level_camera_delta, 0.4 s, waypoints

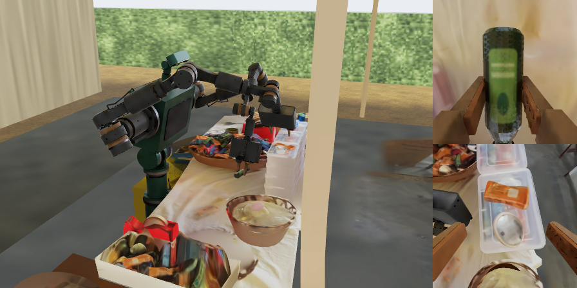R 266 563 1685, 22 82 53, 92 1 -40, 67. L 114 787 1782, -17 95 -26, -84 -1 55, 25. Camera 906, 0 34 94, 100 0 0

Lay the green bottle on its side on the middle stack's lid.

R498480493500501499499 L540390545500501499486
